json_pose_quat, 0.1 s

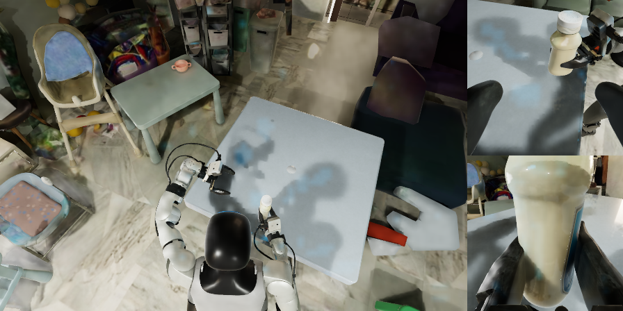R 273 -125 95, 95 30 -1, 30 -95 -1, 36. L 329 12 208, -15 -89 -43, -99 16 1, 77. Camera -125 -22 1077, 56 3 -83, 4 -100 -1
{"right": {"position": [0.273, -0.125, 0.095], "rotation": [0.110, -0.703, -0.105, -0.695], "gripper": 0.036}, "left": {"position": [0.329, 0.012, 0.208], "rotation": [0.411, 0.549, -0.643, 0.341], "gripper": 0.077}}

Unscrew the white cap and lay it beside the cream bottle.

{"right": {"position": [0.286, -0.102, 0.094], "rotation": [0.153, -0.697, -0.148, -0.685], "gripper": 0.000}, "left": {"rotation": [0.411, 0.548, -0.644, 0.340]}}
